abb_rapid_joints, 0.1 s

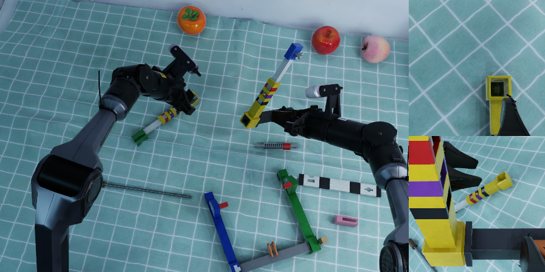R joints 5 109 -76 74 50 -63, 446 -95 186, 39 76 -52, 51 -64 -57, 16. L joints -10 124 -101 -28 44 46, 518 128 102, 42 -38 -82, -68 -74 -1, 41. Camera -5 3 1022, 41 6 -91, 15 -99 0
T_ROB_R: MoveAbsJ [4.5,108.6,-76.3,73.7,50.1,-63.4], vmax, fine, tool0;
T_ROB_R: g_MoveTo 15.9;
T_ROB_L: MoveAbsJ [-9.6,123.9,-101.0,-27.7,44.5,45.7], vmax, fine, tool0;
T_ROB_L: g_MoveTo 40.9;

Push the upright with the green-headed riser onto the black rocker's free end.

T_ROB_R: g_MoveTo 0.0;
T_ROB_L: MoveAbsJ [-8.5,130.4,-105.7,-24.1,46.0,43.7], vmax, fine, tool0;
T_ROB_L: g_MoveTo 41.9;
